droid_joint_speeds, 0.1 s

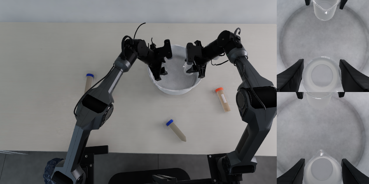R joints 0 118 -91 29 67 -98, 424 -202 130, 7 43 -90, 100 -6 5, 51. L joints -33 141 -132 -28 67 62, 423 -89 133, 2 -54 -84, -100 -3 -1, 52. Camera 4 37 959, 35 -1 -94, -7 -100 -2

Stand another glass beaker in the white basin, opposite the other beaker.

[0.01, 0.07, 0.00, -0.02, -0.03, 0.00, 0.59, 0.00, 0.07, -0.02, 0.01, -0.01, 0.01, 0.58]
